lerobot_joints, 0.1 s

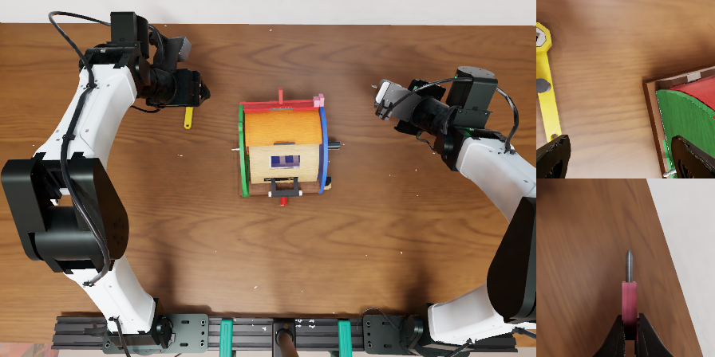R joints -5 102 58 5 -26 -74, 475 -225 129, 75 36 -56, 66 -32 68, 7. L joints 1 116 93 -46 26 3, 472 193 126, 35 -41 -84, -18 -91 37, 60. Camera 63 34 786, 32 0 -95, 1 -100 0
{"right_j1.pos": -4.9, "right_j2.pos": 102.1, "right_j3.pos": 58.5, "right_j4.pos": 4.8, "right_j5.pos": -25.9, "right_j6.pos": -74.0, "right_grip.pos": 8, "left_j1.pos": 0.6, "left_j2.pos": 115.6, "left_j3.pos": 93.4, "left_j4.pos": -46.3, "left_j5.pos": 26.0, "left_j6.pos": 2.9, "left_grip.pos": 66}

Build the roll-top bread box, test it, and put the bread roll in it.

{"right_j1.pos": -1.9, "right_j2.pos": 101.8, "right_j3.pos": 55.3, "right_j4.pos": 8.3, "right_j5.pos": -31.1, "right_j6.pos": -83.8, "right_grip.pos": 0, "left_j1.pos": 0.6, "left_j2.pos": 115.6, "left_j3.pos": 93.4, "left_j4.pos": -46.3, "left_j5.pos": 26.0, "left_j6.pos": 2.9, "left_grip.pos": 66}
